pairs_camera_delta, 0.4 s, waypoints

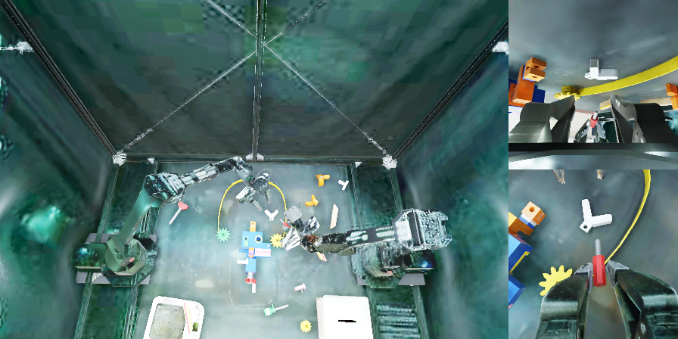R 128 217 1182, -39 -13 91, 81 -52 27, 11. L 40 138 1237, 53 80 29, 73 -60 33, 38. Camera 1231, 2 -44 -90

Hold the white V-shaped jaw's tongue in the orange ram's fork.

R: position x=+0 y=+0 z=+0 rotation rx=+0.0 ry=+0.0 rz=+0.1 grip=-11 | L: position x=+5 y=+19 z=+21 rotation rx=+0.1 ry=-0.2 rz=-0.6 grip=-4
